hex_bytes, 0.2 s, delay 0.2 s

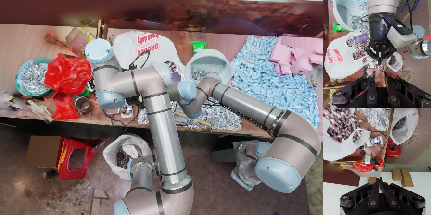R -149 860 291, -84 53 9, -10 0 -100, 6. L -178 781 296, -1 100 0, -11 0 -99, 29. Camera 1208, 0 96 27, 100 0 0

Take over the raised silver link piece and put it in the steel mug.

800800800800800800FFF801801829800800800AA9
